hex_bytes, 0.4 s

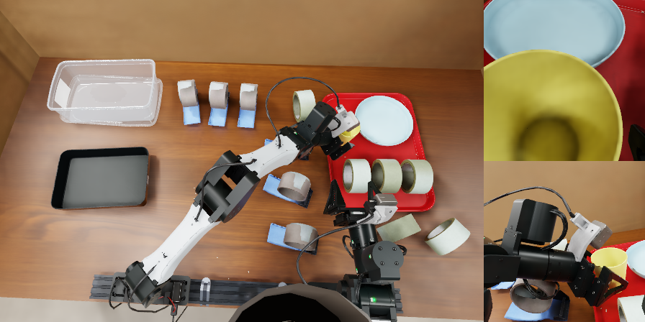R 258 698 233, -4 2 100, 97 22 4, 93. L 305 848 449, 78 53 33, 40 -2 -92, 92. Camera 908, 0 92 39, 100 0 0

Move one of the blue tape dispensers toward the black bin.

8008008008008008000009AA7774C98A07766EE00D
